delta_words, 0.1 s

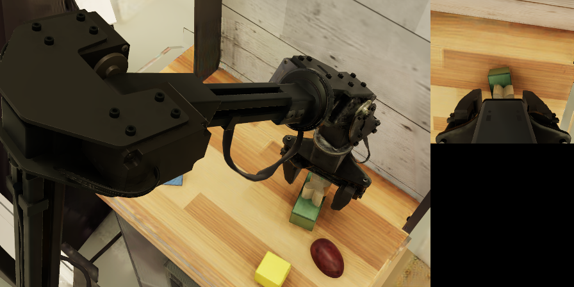R 114 535 286, -1 100 -1, 83 0 -56, 49. Camera 587, 0 84 54, 100 0 0

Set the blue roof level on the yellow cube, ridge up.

R left 5 up 22 tipaway 0 open 1
